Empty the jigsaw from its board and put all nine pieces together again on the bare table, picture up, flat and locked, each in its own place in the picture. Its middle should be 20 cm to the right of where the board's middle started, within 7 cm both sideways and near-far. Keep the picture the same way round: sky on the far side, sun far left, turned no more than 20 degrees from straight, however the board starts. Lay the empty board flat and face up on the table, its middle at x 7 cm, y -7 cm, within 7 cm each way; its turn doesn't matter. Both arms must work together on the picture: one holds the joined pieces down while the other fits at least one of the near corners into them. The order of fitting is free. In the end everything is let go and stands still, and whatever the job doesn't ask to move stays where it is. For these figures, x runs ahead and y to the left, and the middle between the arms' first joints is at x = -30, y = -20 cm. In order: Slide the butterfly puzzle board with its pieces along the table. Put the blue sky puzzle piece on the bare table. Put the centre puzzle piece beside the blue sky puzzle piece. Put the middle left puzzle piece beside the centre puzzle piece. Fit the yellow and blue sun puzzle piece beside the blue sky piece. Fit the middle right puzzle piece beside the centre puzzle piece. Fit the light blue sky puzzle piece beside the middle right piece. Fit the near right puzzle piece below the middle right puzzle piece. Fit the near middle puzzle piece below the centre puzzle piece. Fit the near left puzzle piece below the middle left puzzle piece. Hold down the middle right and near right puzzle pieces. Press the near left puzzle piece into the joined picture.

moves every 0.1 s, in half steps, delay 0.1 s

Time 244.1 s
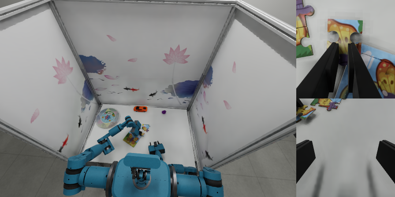C549 R524809366486563577598500518072e602791298 L490817393537592492477501403010e406768353

L511500507500496500500
L513500509
L511500509500498500500
L509498507500496500500
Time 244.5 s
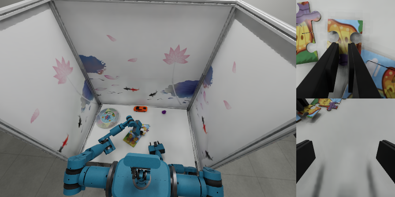C549 R524809366486563577598500518072e602791298 L493817395537592493479501402010e409767354

L508498505
L508500505
L508500505500498500500
L506500504
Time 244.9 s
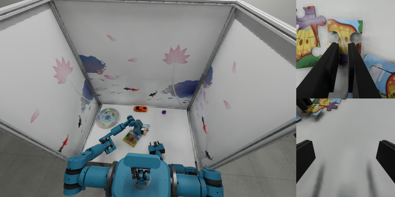C549 R524809366486563577598500518072e602791298 L494817396538592493480501402010e411766354

L504500504
L504500504500498500500e499490508
L506500504e499490508
L502500504
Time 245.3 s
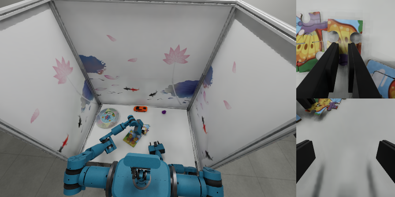C549 R524809366486563577598500518072e602791298 L496817397538592494482501402010e411765355

L502500504
L504500504
L504498502500498500500
L504498502
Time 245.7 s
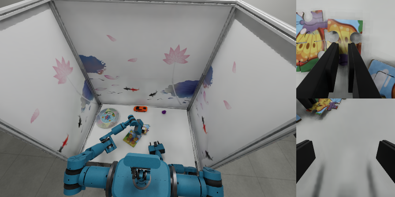C549 R524809366486563577598500518072e602791298 L496817398538592494483501402010e412765356

L504500502
L504500504
L504500504
L504500502500498500500
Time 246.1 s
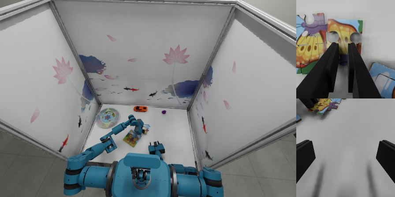C549 R524809366486563577598500518072e602791298 L497817398538592494483501401010e412764356

L502500502
L502500502
hold
hold
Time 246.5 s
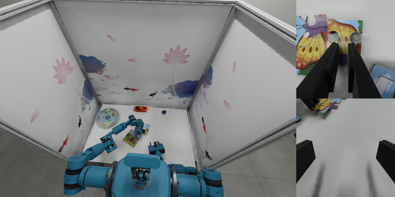C549 R524809366486563577598500518072e602791298 L498817399538592494484501401010e413764356

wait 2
L511500507500496500500
L519500515500494500500
L521498516500494500500
L521498514
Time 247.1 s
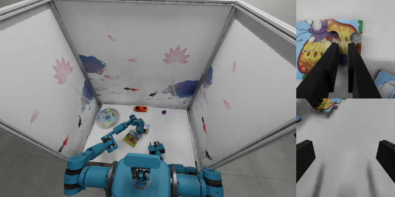C549 R524809366486563577598500518072e602791298 L501817401538592496487501401010e416763356

L519500511500496500500
L517500511500494500500
L513500509e505484512
L511500507500498500500e501484512
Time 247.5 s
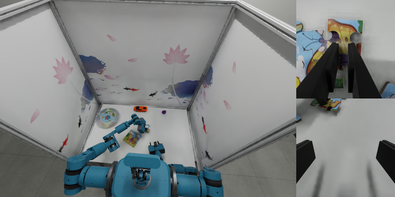C549 R524809366486563577598500518072e602791298 L505817403539592497490501400010e419761357

L509500509500496500500
L511500509
L511500507500498500500
L508498505
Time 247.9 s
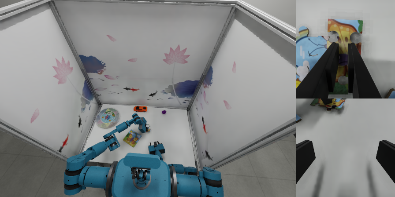C549 R524809366486563577598500518072e602791298 L507817405538592498492501400010e421758359

L508498505500498500500
L508500505
L506500506500498500500
L504500504
